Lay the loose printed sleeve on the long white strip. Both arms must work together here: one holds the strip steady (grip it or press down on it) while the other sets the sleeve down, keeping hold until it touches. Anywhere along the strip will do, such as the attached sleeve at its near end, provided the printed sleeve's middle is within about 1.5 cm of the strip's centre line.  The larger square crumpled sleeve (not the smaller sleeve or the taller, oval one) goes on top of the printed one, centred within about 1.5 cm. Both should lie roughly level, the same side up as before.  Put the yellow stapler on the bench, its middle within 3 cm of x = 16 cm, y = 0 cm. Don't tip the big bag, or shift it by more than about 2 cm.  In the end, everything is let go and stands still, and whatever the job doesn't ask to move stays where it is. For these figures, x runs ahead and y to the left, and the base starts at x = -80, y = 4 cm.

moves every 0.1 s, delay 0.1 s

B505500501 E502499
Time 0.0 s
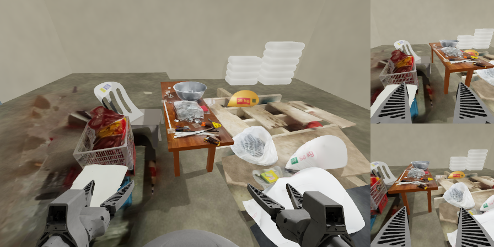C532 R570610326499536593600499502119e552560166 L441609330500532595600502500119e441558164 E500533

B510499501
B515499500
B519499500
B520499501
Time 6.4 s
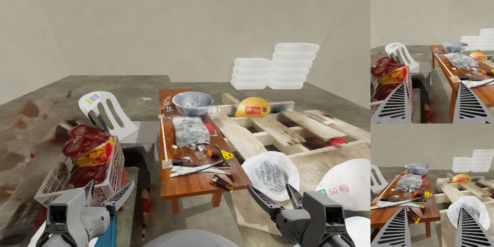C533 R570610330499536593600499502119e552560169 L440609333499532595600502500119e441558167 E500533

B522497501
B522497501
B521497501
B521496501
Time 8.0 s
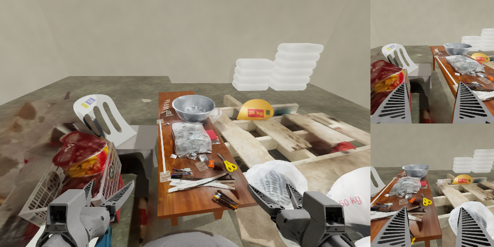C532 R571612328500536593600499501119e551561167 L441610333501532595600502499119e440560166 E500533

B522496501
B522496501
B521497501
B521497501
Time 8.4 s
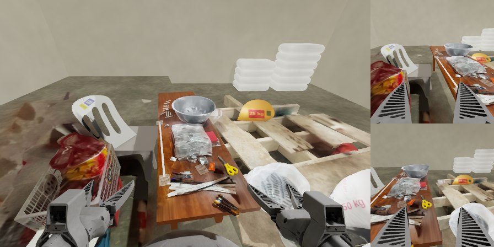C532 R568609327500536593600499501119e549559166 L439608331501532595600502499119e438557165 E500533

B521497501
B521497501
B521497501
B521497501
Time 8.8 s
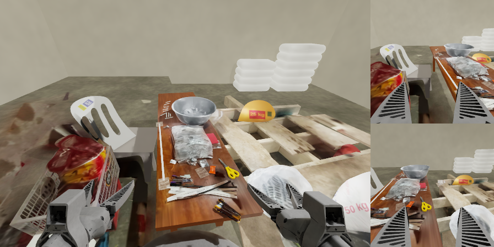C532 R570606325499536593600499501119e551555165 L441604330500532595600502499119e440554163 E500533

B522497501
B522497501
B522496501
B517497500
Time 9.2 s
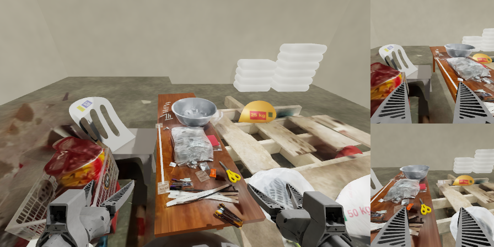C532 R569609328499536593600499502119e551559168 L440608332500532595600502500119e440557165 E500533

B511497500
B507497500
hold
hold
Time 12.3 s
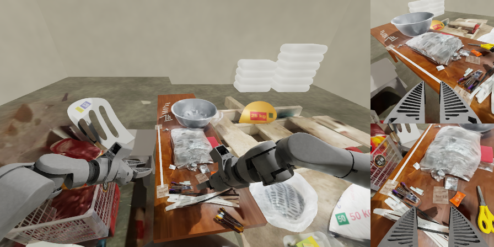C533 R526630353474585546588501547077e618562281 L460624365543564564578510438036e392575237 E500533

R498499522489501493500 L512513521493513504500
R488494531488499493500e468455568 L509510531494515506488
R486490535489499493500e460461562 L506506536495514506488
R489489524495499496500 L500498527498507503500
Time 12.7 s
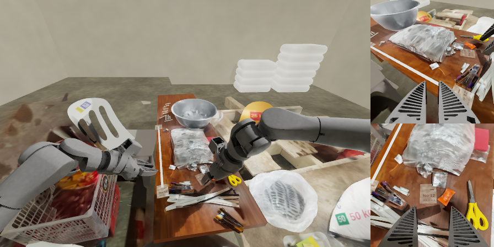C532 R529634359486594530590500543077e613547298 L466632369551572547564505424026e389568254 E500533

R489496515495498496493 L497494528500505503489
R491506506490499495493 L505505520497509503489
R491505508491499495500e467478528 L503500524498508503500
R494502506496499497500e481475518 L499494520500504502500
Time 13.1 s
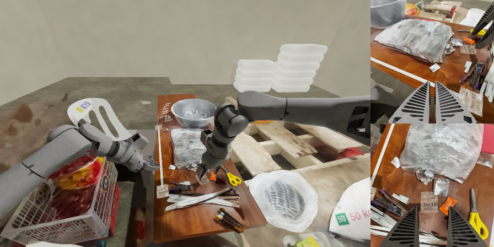C532 R525635363492598518590499544070e601541311 L469636376553577536554503416011e389561270 E500533

R494494511498499498500 L501496516500503501489
R494498508496499498500 L504502512499504501489
R495501504495499498500 L504500512499504501500
R496502502496499498500e481482511 L503499511499503501500
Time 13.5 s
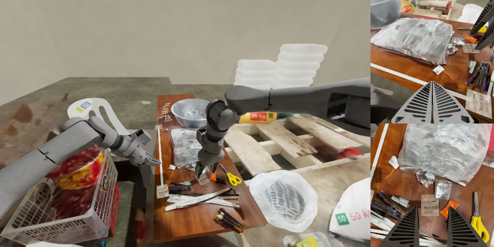C532 R523635366495599512589499545070e593535317 L469636381553579531549502413000e391558279 E500533

R497502502497499498500e484478510 L502499510499502501500
R495494508499500499500 L502499508500502500500
R495496506498500499500 L502499508500502500500
R498500502497499499500e485488506 L502501506499502501500
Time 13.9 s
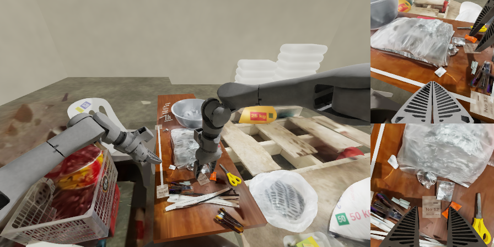C532 R522636367497600507589499545070e587531320 L470637383553580528545501411000e393556284 E500533

R498501500497499499500e485486506 L503500507499502501500
R497496504 L502499506
R498497502 L500498504
hold
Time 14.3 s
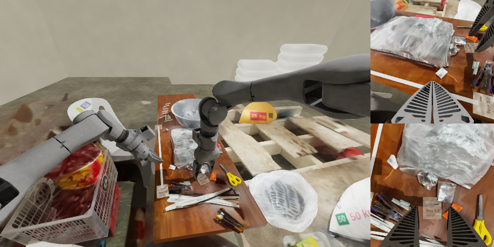C532 R521637367498600504589499545070e583528321 L471637385553581526543500410000e395555287 E500533

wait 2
R500502498500500499495 L499506499500501500507
R500505496500500499495 L500510498
R499507497500500500495 L499511498
R500507497500500500495 L499510498
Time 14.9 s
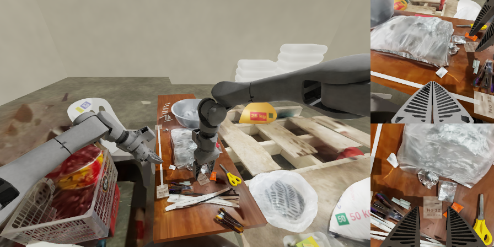C532 R521638366499600504589499546064e582528321 L471639385553581525542501409000e395556287 E500533

R501507498500500500495e497494501 L500508499
R502507500e496493501 L500507499
R498502505 L500507500
R500502504 L500506500
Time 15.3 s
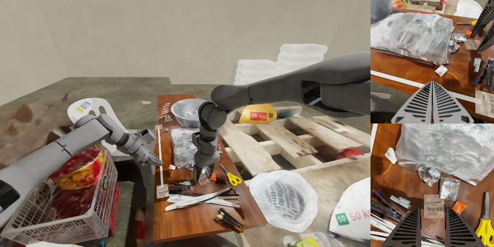C532 R521641364499600503589500546059e582527322 L471642384553581525542500409000e396557287 E500533

R501503503 L500505500
R501504502 L499505500
R501504502 L499505500
R502504502 L500504500
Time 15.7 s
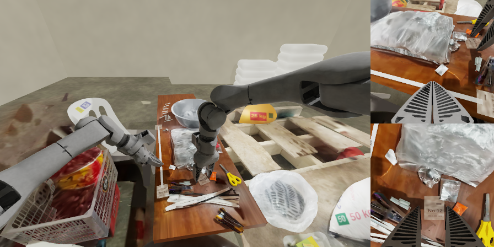C532 R521641365498600504589500546059e582527322 L471643384553581525542500409000e396557286 E500533

R502503501500500499495e497497501 L500503500
R501503501500500499495e497496501 L500502500
R500500500500500500495 L500500500 B500500500
R500500500500500500495
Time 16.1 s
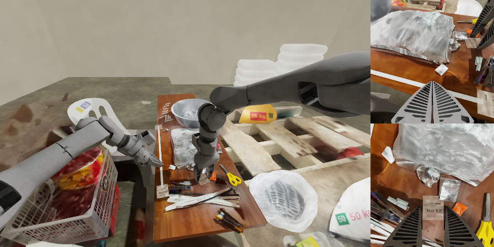C532 R521642365499600503589499546053e581527322 L471643384553581525542500409000e396557286 E500533

R502501499500500500495
R501501499500500500495
R501500501500500500495
hold
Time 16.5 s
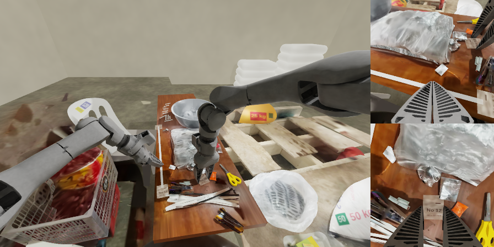C532 R521642365499600503589499546046e581526322 L471643384553581525542500409000e396557286 E500533

hold
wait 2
R501501500500500500504
L500501500
R501501500500500500496
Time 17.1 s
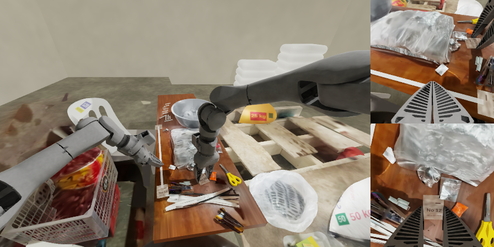C532 R521642365499600503589499546047e581526322 L471643385553581525542501409000e396557286 E500533

R500501500500500500495 L500502500
hold
hold
hold
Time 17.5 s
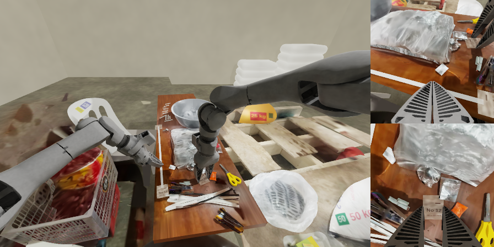C532 R521642365499600503589499546043e581526322 L471644385553581525542501409000e396558286 E500533

hold
R500499500
R500497500
R500491500500500500524
R500485500500500500524
R499488500500500500513
R498494501
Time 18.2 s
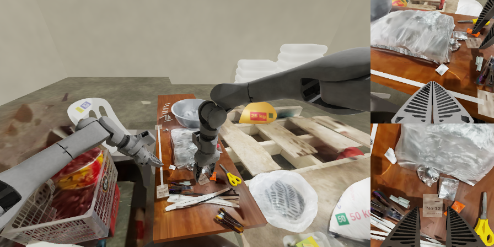C532 R522640365500600503589499546065e581525322 L471644385553581525542501409000e396558286 E500533

R498497500
R498497500
R498497500
R498497500
R498498500
hold
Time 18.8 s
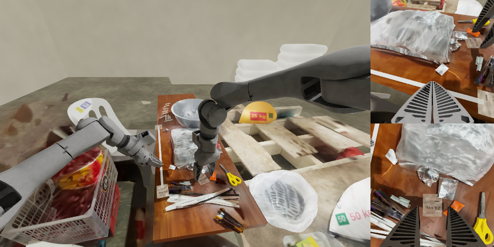C532 R522639365500600503589499546066e581524322 L471644385553581525542501409000e396558286 E500533

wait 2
R498503502501501500493
R497505503501501501493
R497505502
R499506501
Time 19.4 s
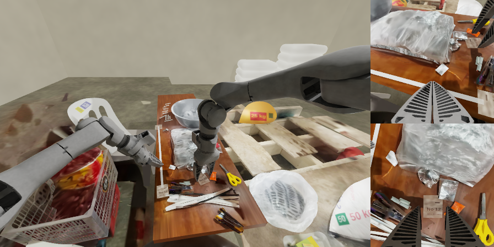C532 R521639365499600504589499546058e581524322 L471644385553581525542501409000e396558286 E500533

R500507501
R500508501
R500507501
R500505501
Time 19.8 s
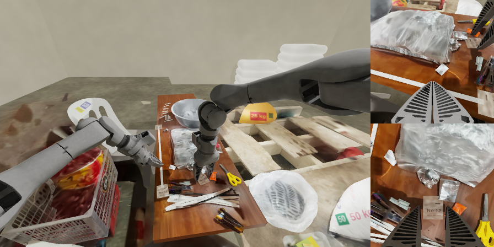C532 R521641366499600504589500545058e581525322 L471644385553581525542501409000e396558286 E500533

R500505501
R500505501
R500504501
R500504501
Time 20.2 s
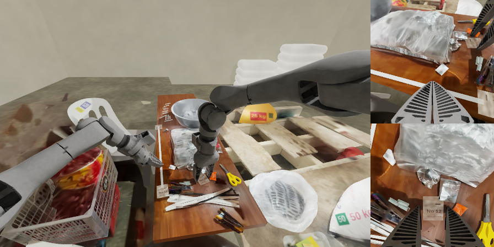C532 R521642366499600504589500545058e581526322 L471644385553581525542501409000e396558286 E500533

R500504501
R500504501
R500503501
R500502501
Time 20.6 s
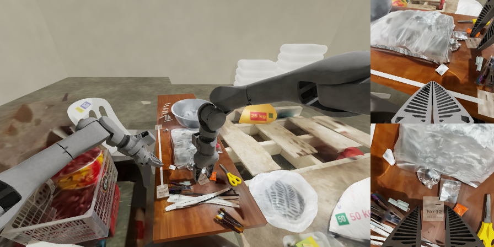C532 R521642366499600504589500545058e581526322 L471644385553581525542501409000e396558286 E500533

R501502501
R501502501
R500502500
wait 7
R500502500
R500503500
R500503500
R500503500
R500503500
R500503500
R500503500
R500503500
R500503500
R500503500
R500503500
R500503500
R500503500
R500503500
R500503500
R500502500
hold
R500502500500500500495
R500502500500500500495
R501500499500500500495
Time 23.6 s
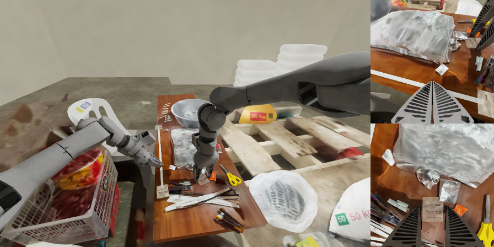C532 R521642366499600504589499546056e581527322 L471644385553581526542501409000e396558287 E500533

R501500499500500500495
R501500499500500500495
R501501500500500500495
R501501500500500500495
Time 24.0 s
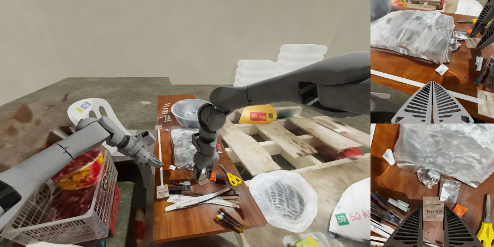C532 R521642366499600504589499546049e581526322 L471644385553581526542501409000e396558287 E500533

R501501500500500500495
hold
hold
hold
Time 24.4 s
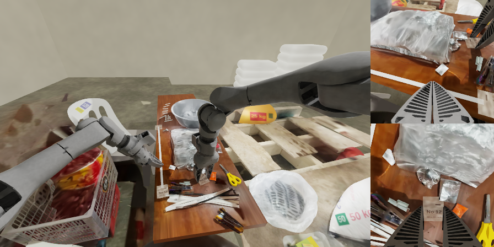C532 R521642366499600504589499546046e581526322 L471644385553581526542501409000e396558287 E500533

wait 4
R501499500 L500501500500500500490
R501498500
R497496492500497500500
R494495484500494500500 L500502500
R493483484501489500500 L500502500
R493471488501485500500
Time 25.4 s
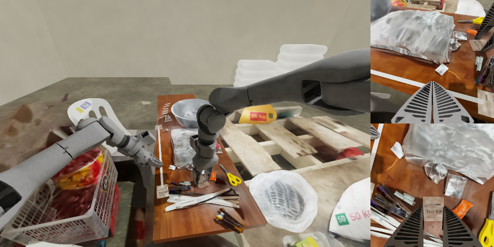C532 R519641361498600504586499551045e582525322 L471644385553581526542501409000e396558287 E500533

R496476493500489500500
R492487496500489500500
R484491497501485500500
R478494495500482500500
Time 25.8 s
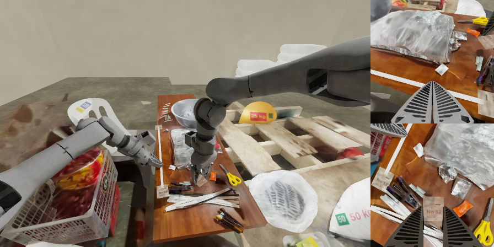C532 R515633358497600505575499566045e581521322 L471644385553581526542501409000e396558286 E500533

R477498495500482500500
R478501494499482500500
R477502493499482500500 Le498495502
R478502492499482499500 Le498495502
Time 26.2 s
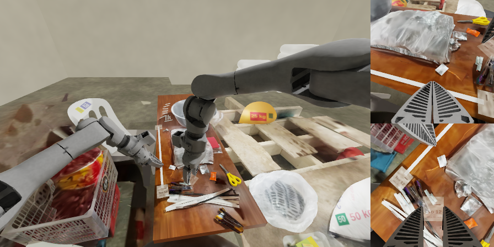C532 R505631358495600505555499583045e573522324 L471644385553581526542501409000e396557287 E500533

R477502492499482499500e476492502
R477501493499483500500e477486502
R475496500501482501500
R476497499501482500500
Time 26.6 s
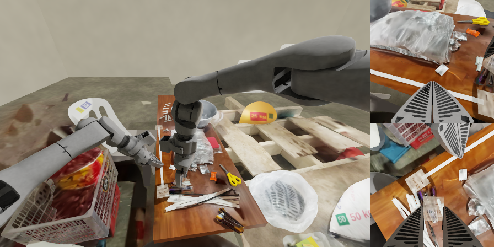C532 R496632355494600502532500595045e563521324 L472644385553581526542501409000e396556287 E500533

R476499497500483500500
R476499498500483500500e479486498 L499502500
R476498499501482500500e479485497
R474495501502481501500
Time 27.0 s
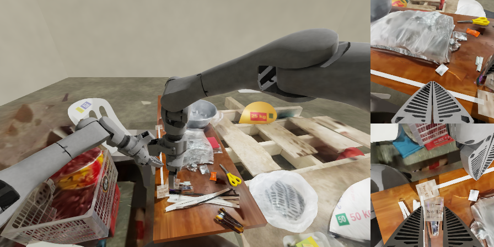C532 R486632354493600500507500600045e555518323 L472644385553581526542501409000e396556287 E500533

R475497499501482501500
R479503499501485500500
R482508500501487500500
R491513500500493500500
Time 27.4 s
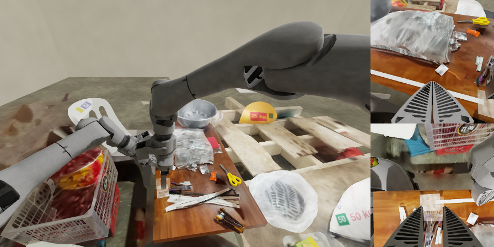C532 R476632353492600500483499599045e548516322 L472644385553581526542501409000e396556287 E500533

R497516499
R501516500e501518501
R501513500e502517501
R502511498
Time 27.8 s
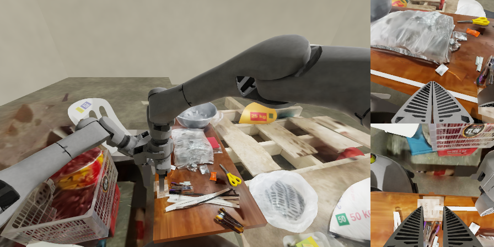C532 R474637353492600500479498598045e546520322 L472644385553581526542501409000e396556287 E500533

R502508500
R501505501
R501505502
R501506502
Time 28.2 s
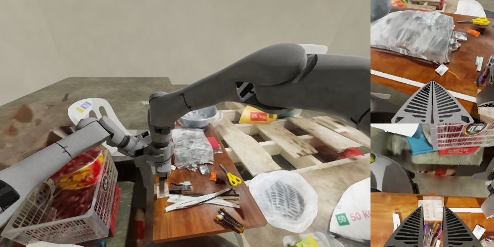C532 R474640353492600499479499598045e546523322 L472644385553581526542501409000e396556287 E500533

R502506501
R502506501
R502506502e503509501
R502504502e503509501
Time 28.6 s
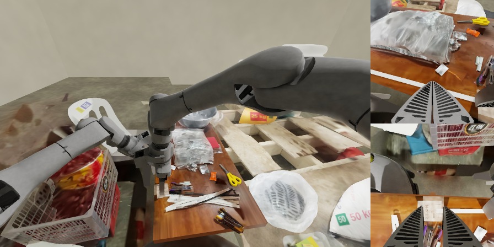C532 R474641353492600499479499598045e546524322 L472644385553581526542501409000e396556287 E500533

R502503500
R503503500
R503503500
R503503500
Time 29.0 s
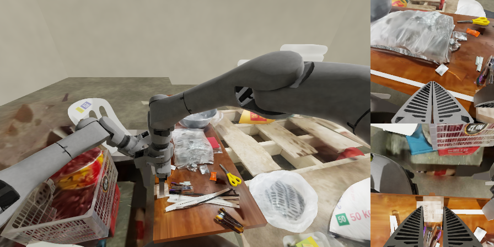C532 R474642353492600499479499598045e547526322 L472644385553581526542501409000e396556287 E500533

R503503500
R503503500
R503502500
R503502500
R503503500
R503503500
R503502500
R503502500
R503503500 L499502500
R503503500 L499503500
R503502500 L499503500
R502502500 L499502500
R503503500 L499502500
R503503500 L499502500
R503502500 L499503500
R503502500 L499503500
R502503500 L499502500
R502503500 L499502500
R503502500 L499502500
R503502500 L499503500
R503502500 L499503499
R502502500 L499502500
R502502500 L499502500
R503502500500500500511 L499503500
R503501500500500500511 L499503500
R503495499500500499508 L499502500
R502489498 L499502500
R503475501500502500500 L499503499
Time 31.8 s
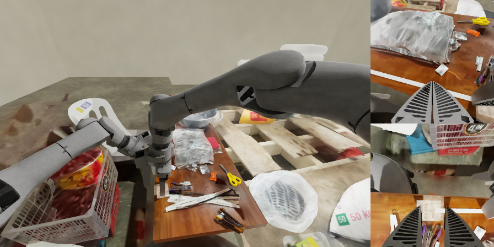C532 R475641353492600500479499598055e547525322 L472644385553581526542501409000e396556287 E500533

R504465503500504500500 L499503499
R506473505500504499500e506489502 L499502500
R510488508500509499500e506502502 L498492500
R518500511500516499500 L497482500
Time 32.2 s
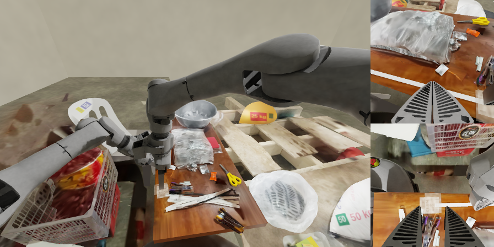C532 R475630354492600500484499599055e549520322 L471644385553581526542501409000e395556287 E500533

R520503510499518499500 L488474501500500500518
R519502509499517499500 L479470503500500499518
R513502505499512500500 L481479503500500500513
R513503504499511500500e505497501 L479480503501500500525
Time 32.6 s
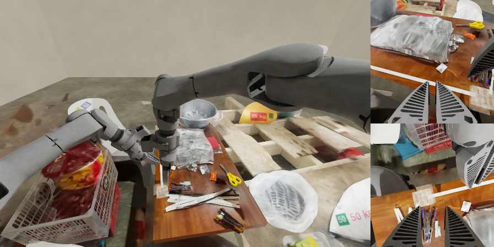C532 R481630358493600502506498600055e551523323 L466636384553581525542500409016e392551286 E500533

R514502506499513500500e504495501 L475477503501500500524
R513498513501512499500 L472477503501500500512
R516499512500514499500 L484486503e493482498
R517501509499517499500 L495494503e496486501
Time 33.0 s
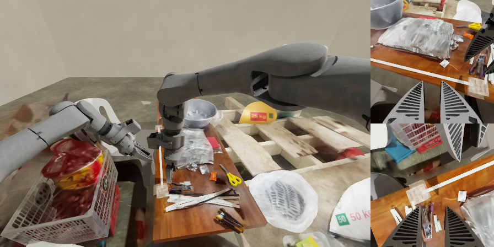C532 R486631361493600503523499597055e553523323 L457629384553581524542500409039e389546283 E500533

R521502510499519499500e507499501 L497494505
R521503509499519499500e509495502 L499495504
R519498518501518500500 L501498502
R518498516501518500500 L501498502
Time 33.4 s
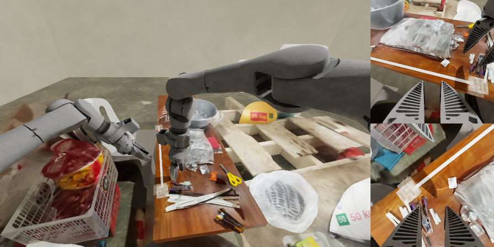C532 R493631364495600503547500588055e555524324 L456628384553581525542500409039e388543283 E500533

R520501514500518499500 L501498501
R520503512499518499500e509493501 Le499493501
R520502512500519500500e510490501 Le498492502
R516496518502518500500 L498498503
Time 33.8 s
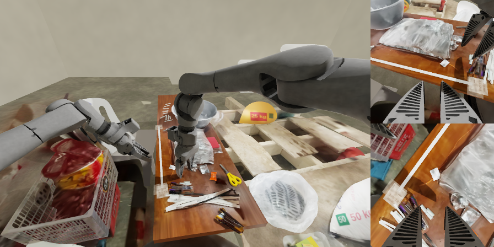C532 R501633368496600503568500573055e559524324 L456628385553581525542500409039e388542284 E500533

R518497516501518499505
R519499515500518499505
R519499515500518500500
R519499515501519500500
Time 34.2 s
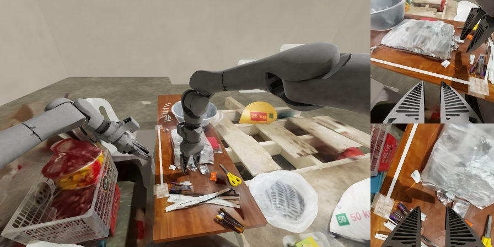C532 R507632373498600504585500553059e563523324 L456627385553581525542501409039e388542284 E500533

R521500515501519499500
R522501513500518499500
R522504510500511500500 Le499493501
R520506507500504500500 Le499493501
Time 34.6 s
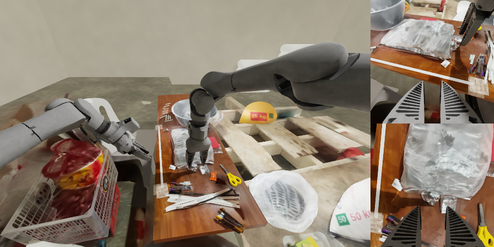C532 R515633377500600504595499531059e568523324 L457628384553581525542500409039e388541284 E500533

R517507504e511509499 L497497503
R514506502e510510499
R512506499 L500502499
R510505499 L500502499
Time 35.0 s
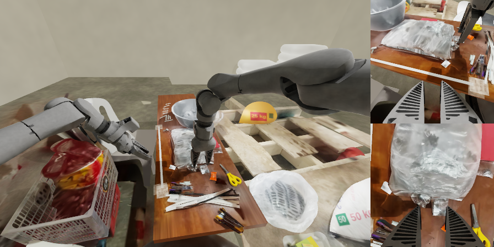C532 R520635380500600505596499529059e572525324 L456627385553581525542501409039e388540284 E500533

R507504499
R506503499
R506503499
R506503499
